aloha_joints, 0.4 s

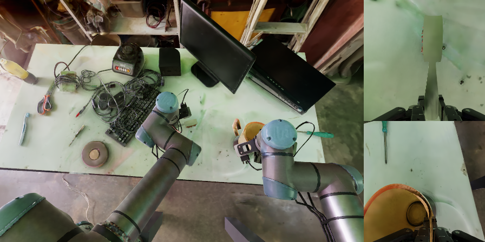R joints 90 -92 114 -115 -100 -77, 462 -215 195, 6 -16 -99, -97 21 -9, 5. L joints 61 -69 104 -124 -89 -137, 565 152 75, -1 3 -100, -94 -33 0, 22. Camera 321 58 948, 31 5 -95, 6 -100 -3
[1.072, -1.197, 1.811, -2.160, -1.557, -2.397, 0.25, 1.574, -1.611, 1.985, -1.998, -1.737, -1.346, 0.06]

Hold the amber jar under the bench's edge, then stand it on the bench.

[1.074, -1.179, 1.814, -2.181, -1.557, -2.396, 0.00, 1.576, -1.624, 1.963, -1.971, -1.738, -1.344, 0.00]
